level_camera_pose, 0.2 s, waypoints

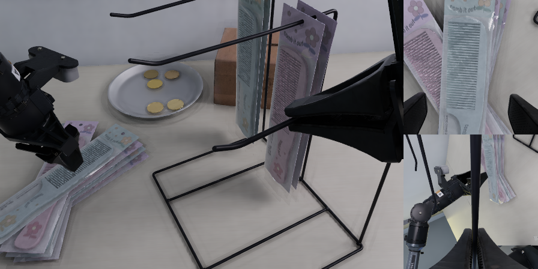R 71 167 191, -77 46 44, 27 86 -43, 4. L -224 357 346, 12 97 20, 82 1 -57, 73. Camera 450, -3 69 72, 100 4 0
R518542298423546544527586457004 L444589337512597520582501443073

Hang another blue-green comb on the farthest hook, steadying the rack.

R518542298423546543527586457000 L444590336512598518582500443074
